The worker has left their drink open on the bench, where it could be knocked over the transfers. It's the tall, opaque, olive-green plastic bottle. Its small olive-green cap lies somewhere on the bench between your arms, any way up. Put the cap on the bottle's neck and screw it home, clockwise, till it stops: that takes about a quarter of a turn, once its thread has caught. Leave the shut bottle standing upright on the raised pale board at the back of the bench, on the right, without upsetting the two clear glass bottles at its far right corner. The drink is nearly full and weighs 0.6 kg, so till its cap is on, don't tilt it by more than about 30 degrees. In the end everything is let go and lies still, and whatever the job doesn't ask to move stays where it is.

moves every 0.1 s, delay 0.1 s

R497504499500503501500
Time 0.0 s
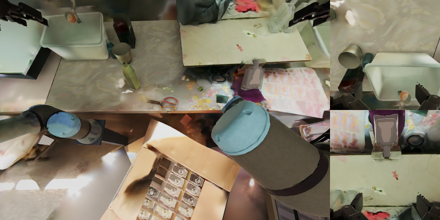C571 R630590371502587549400502500087 L364589379502587550400502502087

R493509499500507502500
R490513499500510502500
R490513499499510502500
R490512498499510503500
R492510498500508503500
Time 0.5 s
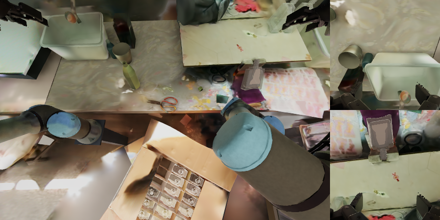C571 R627595371505588548401499511087 L364589379502587550400502502087

R491511499500509502500
R491512499500509502500
R489513499499510502500
R491513498500510503500
R493508499500507502500
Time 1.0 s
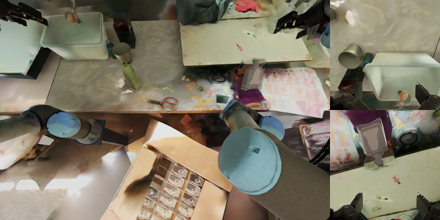C571 R622600370509589546404495527087 L364589379502587550400502502087

R493509499500507502500
R492510499500508502500
R490514499499510503500
R490513498499510503500
R493508499500507502500
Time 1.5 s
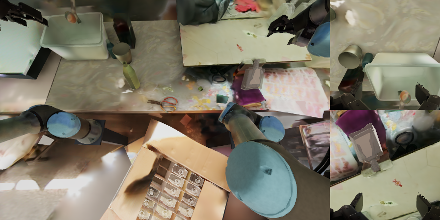C571 R618605369511589544409492540087 L364589379502587550400502502087

R493509499500507501500
R493510499500508502500
R489513499499510502500
R490513498500510503500
R493510499500507502500
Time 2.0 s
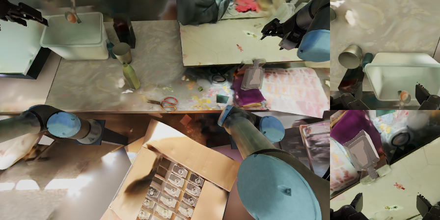C571 R615609368514590542414490551087 L364589379502587550400502502087

R494510499500507502500
R492510499500508502500
R489513499499510503500
R490513498499510503500
R493509499499507502500
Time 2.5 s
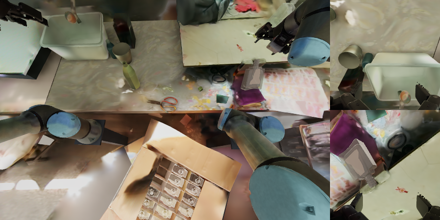C571 R611614368516591539423487562087 L364589379502587550400502502087

R493510499500507501500
R492510499500508502500
R490514499500510503500
R490513499500510503500
R493510499500507502500
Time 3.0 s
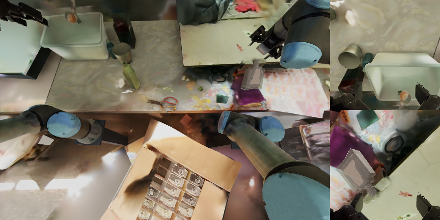C571 R608619367518591537432485572087 L364589379502587550400502502087

R493509499500507501500
R493510499499508502500
R490513499499510503500
R490513498499510503500
R492510498500507502500
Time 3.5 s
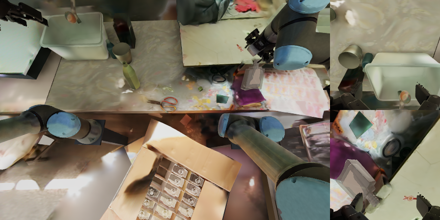C571 R604625366519592533444483581087 L364589379502587550400502502087

R493510499500507501500
R492511499500508502500
R490513499499510503500
R490513498500510503500
R493509499500507502500
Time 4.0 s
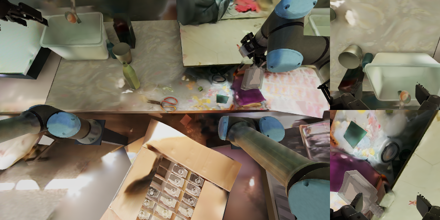C571 R600630365520593529456482588087 L364589379502587550400502502087

R493509499500507501500
R492510499499508502500
R490513498499510503500
R490513498500510503500
R493510498500507502500
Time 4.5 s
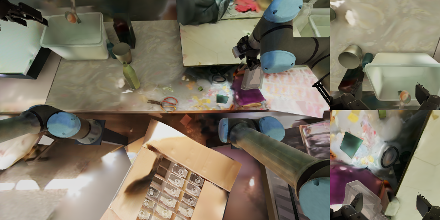C571 R596634365521594527468481593087 L364589379502587550400502502087

R492509499500507501500
R492511499499508502500
R489514498499510503500
R490513498500510503500
R492509499500507502500
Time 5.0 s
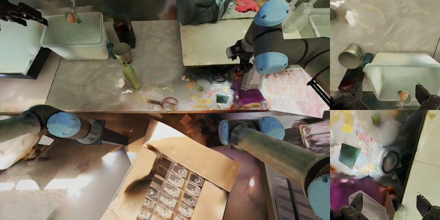C571 R593639364521595523481481596087 L364589379502587550400502502087

R493509499500507502500
R492510499499508502500
R489513498499510503500
R489514499499510503500
R493509499500507502500
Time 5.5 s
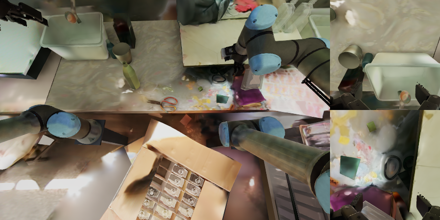C571 R588644363520596519497481598087 L364589379502587550400502502087

R493509499500507502500
R492510498500508502500
R489513499500510502500
R489514498500510502500
R493509499500507502500
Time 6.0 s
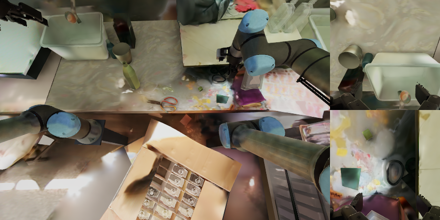C571 R584649362520597516510482598087 L364589379502587550400502502087

R493509499499507502500
R491510499499508502500
R489513498499510503500
R489512499500510503500
R493509499500507502500
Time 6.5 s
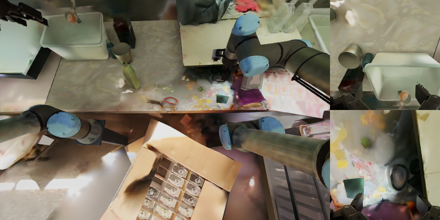C571 R581654362518597513522483596087 L364589379502587550400502502087

R492510499500507502500
R492511498500508502500
R489514498500510503500
R489513498499510503500
R492509499499507502500
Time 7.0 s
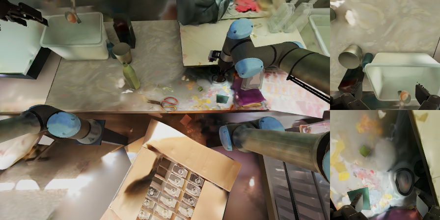C571 R577658361517598510536484592087 L364589379502587550400502502087

R492509499500507502500
R492510499500508502500
R489513499500511503500
R489514498499510503500
R492509499500507502500
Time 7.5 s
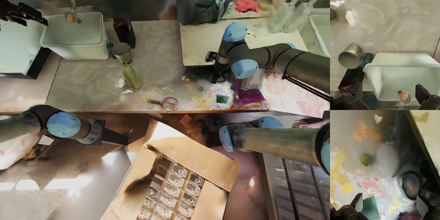C571 R573663360514599507549487586087 L364589379502587550400502502087

R493509498500507502500
R492510499500508502500
R489514498499510503500
R489514498499510503500
R492509498500507502500
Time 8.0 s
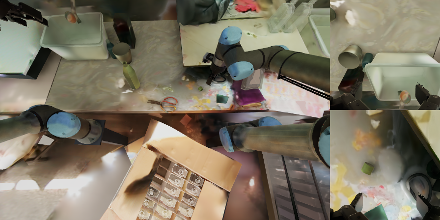C571 R569669359511599504562490578087 L364589379502587550400502502087

R493509499500507502500
R492510499500508502500
R489514498499510503500
R489514498499510502500
R492510498500507502500
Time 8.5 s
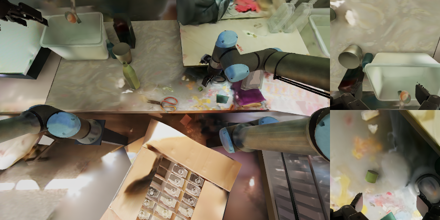C571 R566673359508600503571492570087 L364589379502587550400502502087

R493509499500507502500
R492509498500507502500
R491510499499508502500
R492510498500507502500
R493509499500507502500
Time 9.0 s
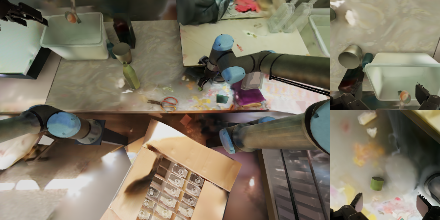C571 R562677358506600502579494561087 L364589379502587550400502502087

R494508499500506502500
R494506499499505501500
R495506499500504501500
R495506499500505501500
R495505500500504502500
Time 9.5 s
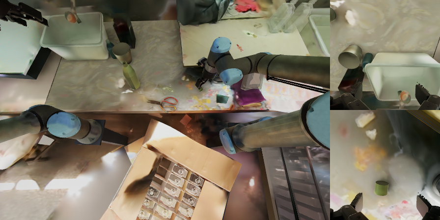C571 R560681357504600501584496554087 L364589379502587550400502502087

R495505499499504501500
R496505499500503501500
R497504500500503501500
R497503500500503501500
R497503500
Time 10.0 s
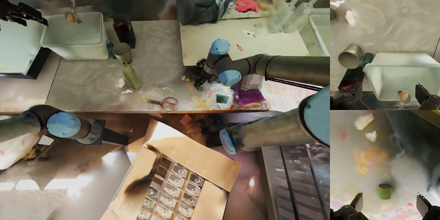C571 R558683357502600500587498550087 L364589379502587550400502502087

R497503500500502500500
R498502501
R498502501500502501500
R498502500
R498502500500502501500
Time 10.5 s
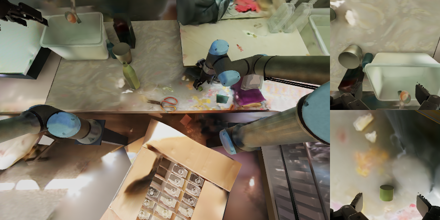C571 R557684357502600500588499547087 L364589379502587550400502502087

R498502499
R498503499500502501500
R497503499
R498503500500502501500
R498502500500502500500
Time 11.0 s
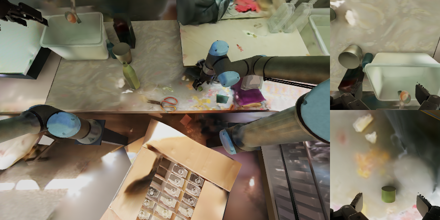C571 R556685357500600500589500545087 L364589379502587550400502502087

R498502500
R498503500500502500500
R498502501
R499501500
hold
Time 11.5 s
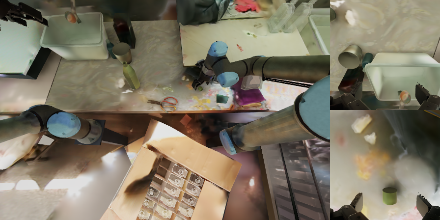C571 R556686357500600500590500543087 L364589379502587550400502502087

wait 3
R501507499
R504519496
R505525494
R504516496
R501505499
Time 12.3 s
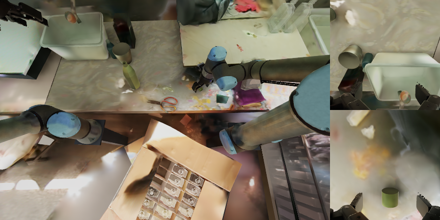C571 R557692355500600500590500543087 L364589379502587550400502502087

hold
hold
hold
R500500500500500500460
R500500500500500500460
R500500500500500500460
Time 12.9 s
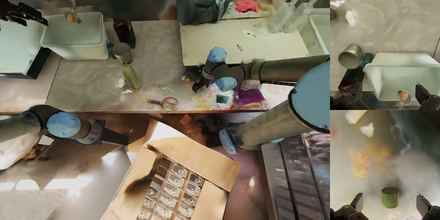C571 R557692355500600500590500543080 L364589379502587550400502502087

R500500500500500500460
R500500500500500500460
R500500500500500500460
R500500500500500500463
R500500500500500500473
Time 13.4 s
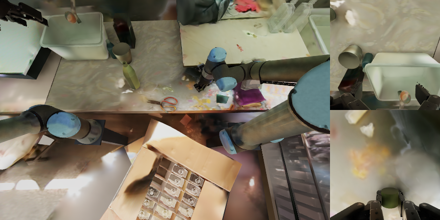C571 R557692355500600500590500543028 L364589379502587550400502502087

R500500500500500500473
R500500500500500500473
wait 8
R500490500
R500479500
R490464500503497503490
R480458499506495506490
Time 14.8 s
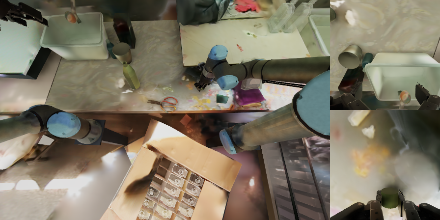C571 R557688355500600500590500543028 L364589379502587550400502502087

R465458498511492510490
R459463497513491512490
R454466496515490513490
R454466496514490513490
R454466496514489513490
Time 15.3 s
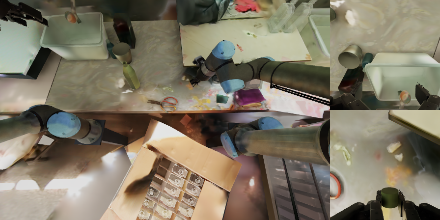C571 R540670354482597516584506555028 L364589379502587550400502502087

R455467496513489513490
R456467495514488513490
R456467495513488512490
R456467495513488512490
R456468495513488512490
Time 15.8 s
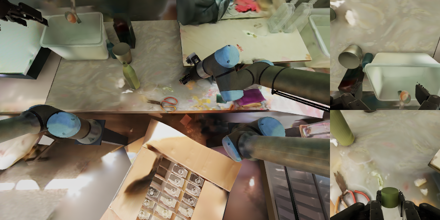C571 R520655352459586530570509570028 L364589379502587550400502502087

R456468496513488513490
R456468495513487512490
R457468495512487512490
R457467495513487512490
R460470496512488512490
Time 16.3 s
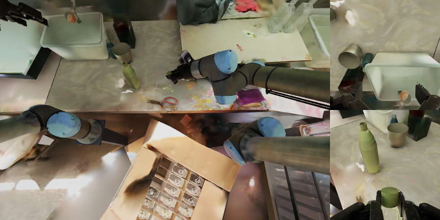C571 R500640350436568536553506584028 L364589379502587550400502502087

R463473496511489510490
R472479497508491508490
R478484497506493506490
R489492499503497503490
R495496500
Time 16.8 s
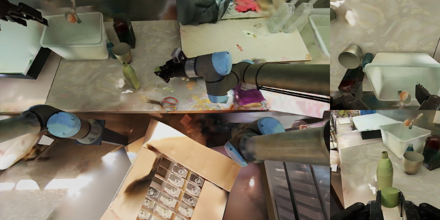C571 R485629348422553533540500592028 L364589379502587550400502502087

hold
hold
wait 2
L510502503499501499500
L537509511497505495500
L578519518493511489500
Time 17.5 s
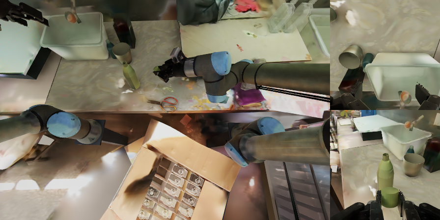C571 R485629348422553534540500592028 L367590379504587549400503503087

L618529518489516484500
L647538506484519482500
L601526499489512488500
L608528484486513489500
L623533465483516489500
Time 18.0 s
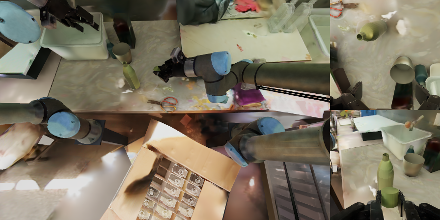C571 R485629348422553534540500592028 L415602384532590530406526522087

L608530467484514491500
L597528454484513493500
L597529441482513494500
L584526447485512495500
L563522449487510497500
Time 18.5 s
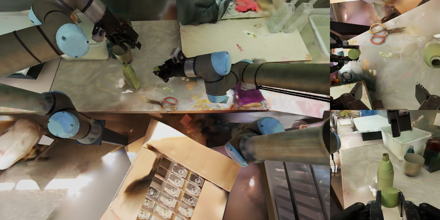C571 R485629348422553534540500592028 L465616365548588496417546532087

L551518452488509498500
L551518450488509498500
L521508477495504500500
L505503495
L500501500
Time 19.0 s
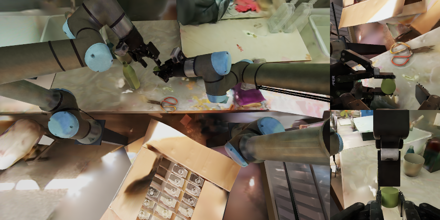C571 R485629348422553534540500592028 L484622348549585479422553534087

hold
hold
hold
L501500500500500500460
L502500501500500500460
L502501501500500500460
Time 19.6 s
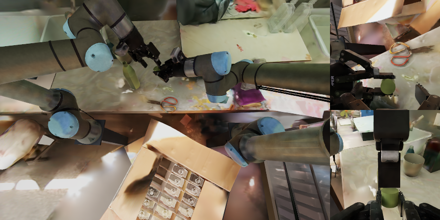C571 R485629348422553534540500592028 L484622348548585479422553534079

L502502501500500500471
L502502501500500500486
L502503501
L502503501
L502502501
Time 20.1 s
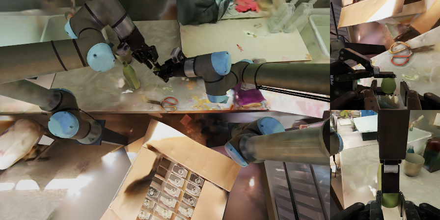C571 R485629348422553534540500592028 L485623348548585478422553534042

L502502500
L502502499
L502503499
L501504499
L501504500
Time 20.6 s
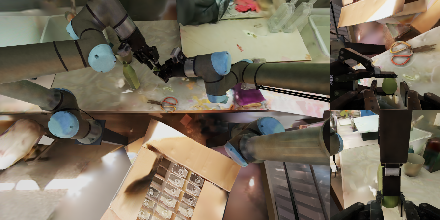C571 R485629348422553534540500592028 L486624348548585479422553534042

L501503500
L501503500
L501503499
L501504499
L501504499
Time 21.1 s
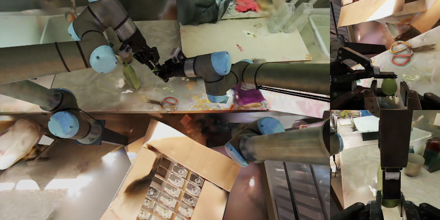C571 R485629348422553534540500592028 L486625348548585479422553534042

L502504499
L502503499
L501503499
L501503500
L501504500
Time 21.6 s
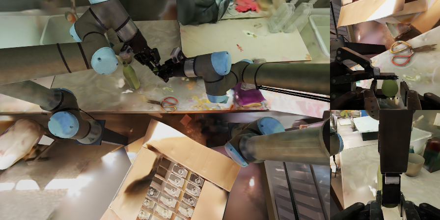C571 R485629348422553534540500592028 L487626348548585479422553534042

L501504500
L501503499
L501503499
L501503499
L501503499
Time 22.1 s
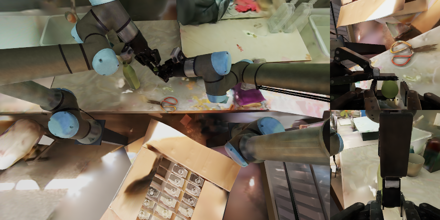C571 R485629348422553534540500592028 L487627348548585479422553534042

L501502500
L500502500
hold
hold
hold
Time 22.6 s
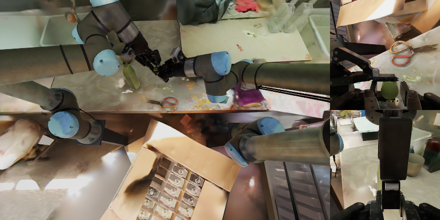C571 R485629348422553534540500592028 L488627348548585478422553534042

hold
L500500500500499500460
L500500500500499499460
L500500500500500500460
L501499499500501499472
L501499499500501500472
